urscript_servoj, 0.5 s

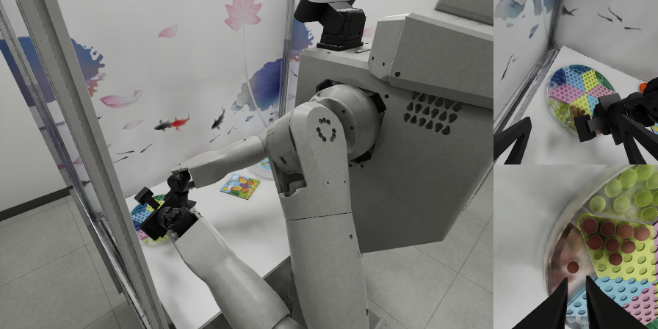R joints -54 6 89 63 26 -36 69, 484 288 43, 8 7 -99, 82 56 11, 18. L joints -42 22 25 -135 59 31 -17, 386 403 230, 89 4 -46, 21 -92 34, 89. Camera -262 582 830, 63 -54 -56, -65 -76 0
servoj([-0.9375, 0.1070, 1.5507, 1.0910, 0.4610, -0.6366, 1.2065]) # right
rq_move(204) # right
servoj([-0.7373, 0.3766, 0.4309, -2.3579, 1.0358, 0.5484, -0.2944]) # left
rq_move(3) # left

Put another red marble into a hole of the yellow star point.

servoj([-0.9194, 0.1055, 1.5359, 1.0921, 0.4812, -0.6244, 1.2058]) # right
rq_move(201) # right
servoj([-0.7368, 0.3755, 0.4334, -2.3583, 1.0332, 0.5461, -0.2973]) # left
rq_move(1) # left
